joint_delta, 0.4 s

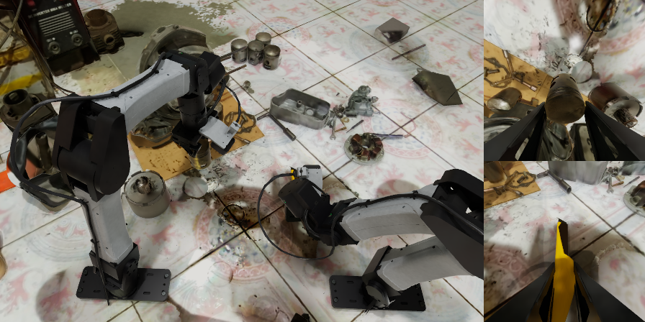R joints 54 77 17 7 34 37, 232 -124 32, 75 7 -66, 8 -100 -2, 27. L joints -26 103 88 -73 -1 90, 312 135 133, 4 0 -100, -91 42 -4, 57. Camera -210 10 801, 58 2 -81, 4 -100 0

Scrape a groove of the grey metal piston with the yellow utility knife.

R497503495493550519473 L570576548528513618459
